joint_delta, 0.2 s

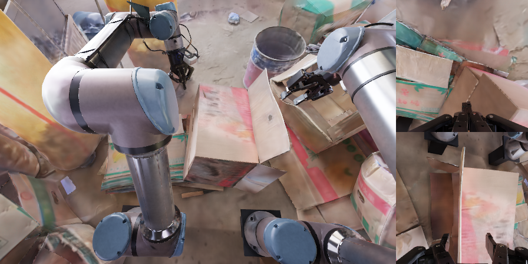R joints -94 -84 -102 -88 116 -3, 428 -297 489, -4 45 -89, 4 89 44, 60. L joints -88 -125 -69 -101 81 159, 611 92 327, -42 -18 -89, 42 -91 -2, 0. Camera 82 0 945, 42 3 -91, 3 -100 -1

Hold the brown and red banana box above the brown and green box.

R500500500500500500499 L495483507496508460499
